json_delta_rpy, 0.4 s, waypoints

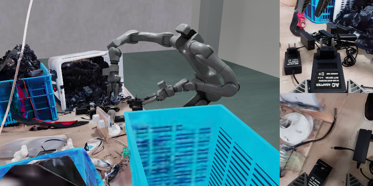R 566 -27 172, 19 40 -90, 47 -84 -28, 55. L 328 -1 116, 86 -33 -40, -32 -94 9, 54. Camera 976 1688 843, -32 -88 -34, -94 34 0

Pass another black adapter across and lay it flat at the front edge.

{"right": {"position": {"x": 37.1, "y": -10.3, "z": -20.4}, "rotation": {"roll": -8.7, "pitch": -3.9, "yaw": -1.5}, "grip": 0.47}, "left": {"position": {"x": -18.7, "y": -16.4, "z": -35.1}, "rotation": {"roll": 6.5, "pitch": 4.4, "yaw": -1.5}, "grip": 0.11}}
